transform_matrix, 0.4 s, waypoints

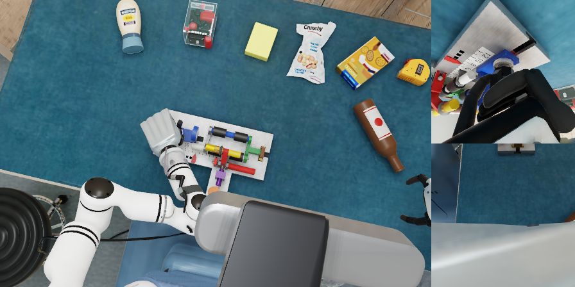R 333 -422 191, 4 57 -82, 100 -6 0, 71, tips -32 60 139, -35 144 137, -30 80 72, -46 83 67, -64 89 60. L 417 153 53, 41 -43 -81, 73 69 0, 30, tips 34 78 134, 39 124 133, 32 81 71, 49 85 65, 65 90 57. Camera 194 1 1125, 19 4 -98, 20 -98 0
right matrix: 0.047 0.998 0.038 0.333 0.817 -0.061 0.573 -0.422 0.575 0.004 -0.818 0.191; gripper: 0.071; thumb: -0.032 0.060 0.139; index: -0.035 0.144 0.137; middle: -0.030 0.080 0.072; ring: -0.046 0.083 0.067; little: -0.064 0.089 0.060
left matrix: -0.553 0.726 0.407 0.417 0.587 0.687 -0.428 0.153 -0.591 0.002 -0.807 0.053; gripper: 0.030; thumb: 0.034 0.078 0.134; index: 0.039 0.124 0.133; middle: 0.032 0.081 0.071; ring: 0.049 0.085 0.065; little: 0.065 0.090 0.057

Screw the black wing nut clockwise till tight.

right matrix: 0.044 0.998 0.036 0.334 0.819 -0.057 0.571 -0.421 0.572 0.004 -0.820 0.192; gripper: 0.075; index: -0.036 0.144 0.137
left matrix: -0.335 0.909 0.247 0.415 0.734 0.416 -0.537 0.150 -0.591 0.002 -0.807 0.053; gripper: 0.000; index: 0.039 0.123 0.133
